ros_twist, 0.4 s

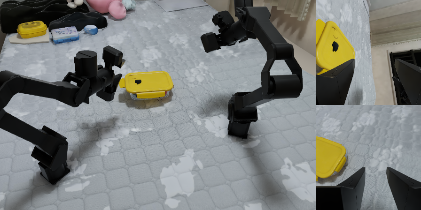R 249 -304 231, 72 20 -66, 26 -97 -1, 28. L 240 48 196, 70 -69 -16, -3 -26 96, 55. Camera -574 164 680, 75 -23 -62, -29 -96 0

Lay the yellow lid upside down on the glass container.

finished: true
